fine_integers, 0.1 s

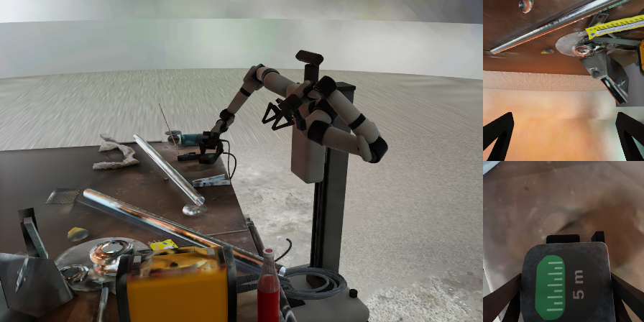R 324 -398 41, 41 57 -71, 80 -60 -1, 72. L 280 249 380, 78 -2 -63, 2 100 -1, 89. Camera 923 1696 816, -33 -88 -34, -94 35 0
32390,-39827,4069,-23425,-11675,-9575,7152,27973,24855,37993,201,22482,-199,8896

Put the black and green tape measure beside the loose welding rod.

32705,-40236,7597,-23536,-11671,-9571,6140,27973,24855,37993,201,22482,-199,8896
